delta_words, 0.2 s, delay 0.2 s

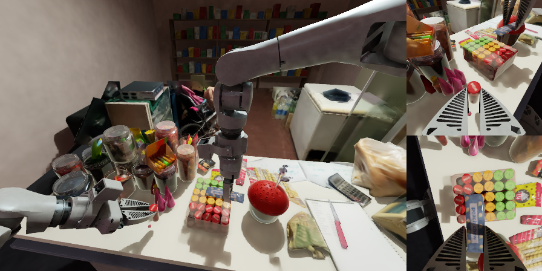R 85 467 360, 6 100 -4, 31 2 95, 38. L -185 523 332, 59 68 44, 59 1 -80, 25. Base. Camera 627, 0 54 84, 100 0 0

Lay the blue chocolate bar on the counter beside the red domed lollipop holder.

R right 29 down 42 near 83 tipaway 1 ccw 4 close 4 L left 49 down 10 away 33 cw 3 tipright 1 close 5 B500500500
